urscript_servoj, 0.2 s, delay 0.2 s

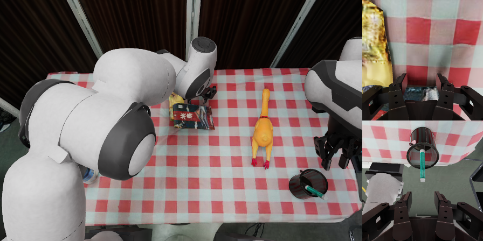R joints 21 -8 -37 -136 -19 91 -61, 283 -406 236, -64 -10 -76, 15 -99 0, 38. L joints -19 38 -7 -107 8 143 -81, 568 -30 28, -2 1 -100, 9 -100 -1, 48. Camera 108 -2 899, 39 3 -92, 5 -100 -1
servoj([0.3629, -0.1338, -0.6396, -2.3722, -0.3320, 1.5898, -1.0574]) # right
rq_move(141) # right
servoj([-0.3330, 0.6582, -0.1274, -1.8600, 0.1330, 2.4890, -1.4218]) # left
rq_move(111) # left

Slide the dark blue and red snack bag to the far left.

rq_move(140) # right
servoj([-0.3223, 0.5552, -0.1862, -2.0574, 0.1914, 2.5944, -1.2202]) # left
